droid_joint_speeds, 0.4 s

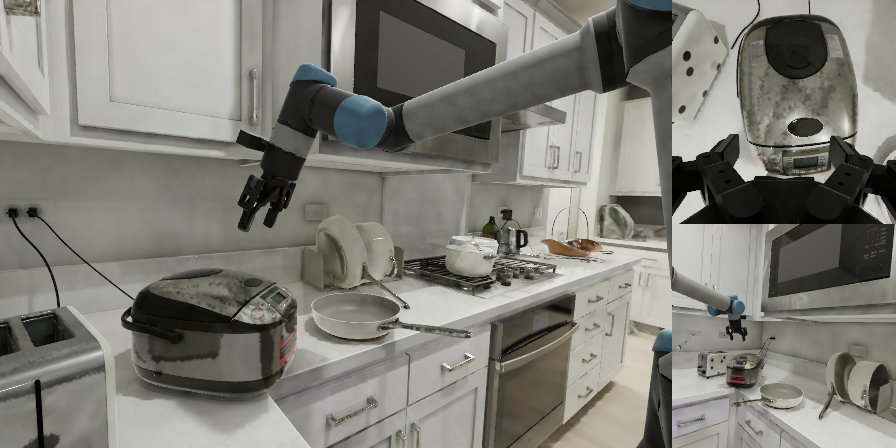R joints -166 -81 92 -124 -81 -20, 578 318 328, 33 24 -91, 58 -82 -1, 80. Camera -21 568 393, 80 -59 -9, -59 -81 3

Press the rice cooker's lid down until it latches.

[0.00, -0.01, 0.01, -0.02, 0.00, 0.00, 0.00]
